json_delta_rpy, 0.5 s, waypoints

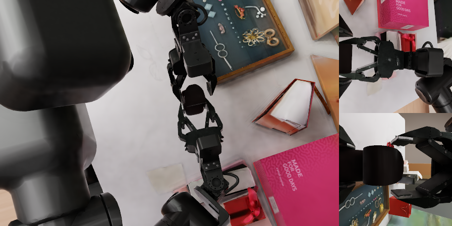R 279 -25 168, 9 97 -24, 100 -9 1, 49. L 281 -16 251, -4 -65 -76, -100 7 -1, 62. Camera 155 -214 1190, 6 18 -98, 95 -31 0

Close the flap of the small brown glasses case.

{"right": {"position": {"x": 0.1, "y": -0.2, "z": 0.2}, "rotation": {"roll": 0.0, "pitch": 0.1, "yaw": 0.0}, "grip": 0.04}, "left": {"position": {"x": -2.8, "y": -18.7, "z": -23.0}, "rotation": {"roll": 0.5, "pitch": 0.7, "yaw": 0.4}, "grip": 0.50}}
